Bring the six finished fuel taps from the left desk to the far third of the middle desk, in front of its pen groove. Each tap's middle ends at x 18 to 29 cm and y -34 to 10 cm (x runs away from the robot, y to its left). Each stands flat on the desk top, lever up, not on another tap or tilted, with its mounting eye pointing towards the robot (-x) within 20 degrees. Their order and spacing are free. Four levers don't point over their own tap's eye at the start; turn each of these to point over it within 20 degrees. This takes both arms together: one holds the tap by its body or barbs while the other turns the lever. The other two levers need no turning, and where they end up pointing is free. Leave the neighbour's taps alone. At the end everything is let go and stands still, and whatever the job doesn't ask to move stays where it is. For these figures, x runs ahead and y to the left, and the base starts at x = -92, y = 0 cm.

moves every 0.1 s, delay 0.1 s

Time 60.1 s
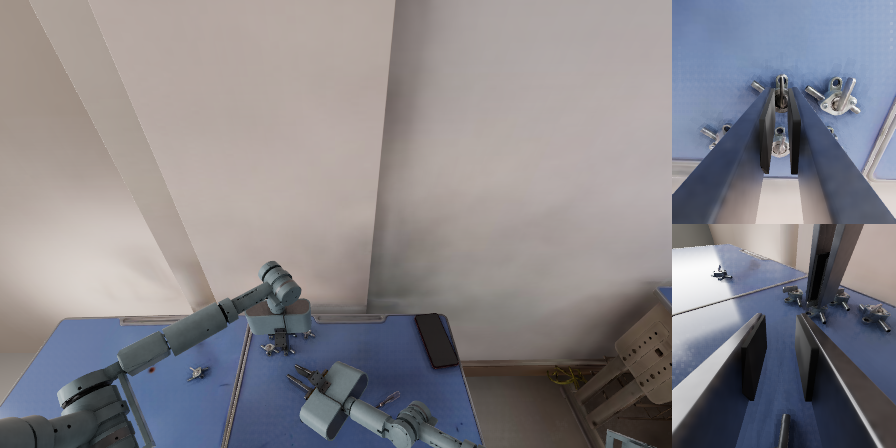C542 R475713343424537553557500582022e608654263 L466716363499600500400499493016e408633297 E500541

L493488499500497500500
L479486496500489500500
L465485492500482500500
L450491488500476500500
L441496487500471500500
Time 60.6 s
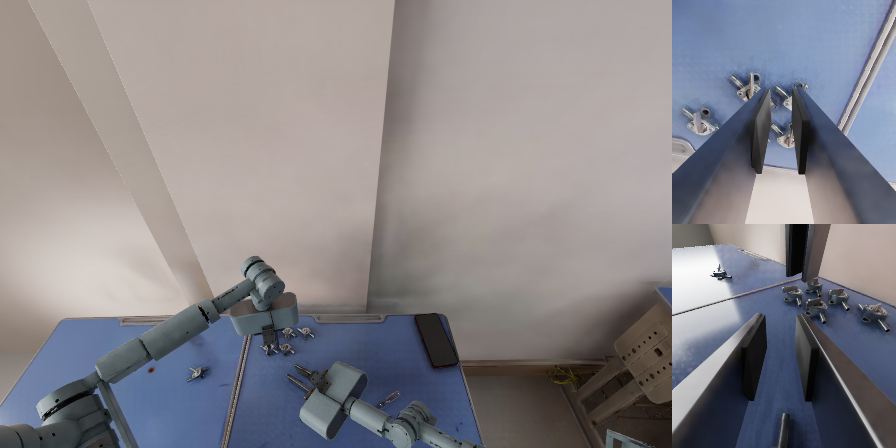C542 R475713343424537553557500582022e608654263 L454709360500600501405500468016e399636291 E500541

L435500485500469500500
L436501485500468500500
L436502484500468500500
L437501484500469500500
L442501485500472500500
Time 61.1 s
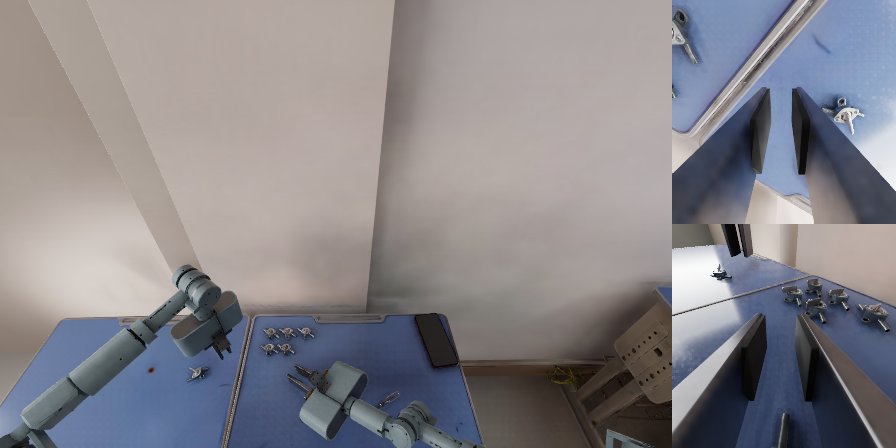C542 R475713343424537553557500582022e608654263 L420709353500600501440501420016e383643276 E500541

L447501487500474500500
L463501491499482500500
L478501494499490500500
L490500497500495500500
L497500499
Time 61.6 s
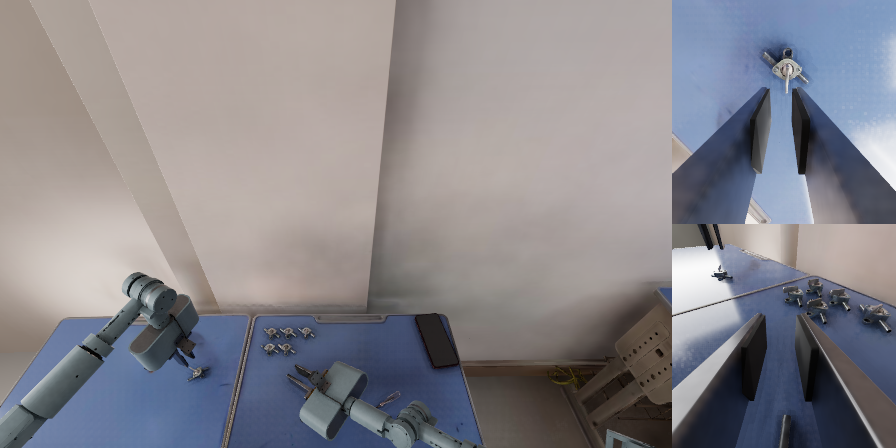C542 R475713343424537553557500582022e608654263 L404709349500600500464500407016e377645267 E500541

hold
hold
L504503498
L507507496
L511514493500501500500
L515520491
